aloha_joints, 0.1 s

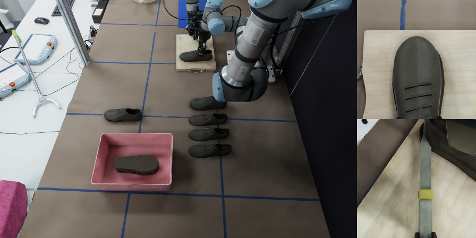R joints 29 -74 105 -69 121 -49, 323 -198 54, -14 22 -97, 84 54 0, 17. L joints -13 -139 -92 -85 -89 -84, 300 -42 66, 16 1 -99, 4 -100 0, 46. Camera 382 1123 1031, 2 -57 -82, -100 -3 -1
[-0.220, -2.428, -1.605, -1.492, -1.548, -1.464, 0.52, 0.504, -1.300, 1.829, -1.208, 2.107, -0.861, 0.20]

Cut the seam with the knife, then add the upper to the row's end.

[-0.220, -2.428, -1.605, -1.492, -1.548, -1.464, 0.07, 0.503, -1.265, 1.802, -1.213, 2.106, -0.859, 0.00]
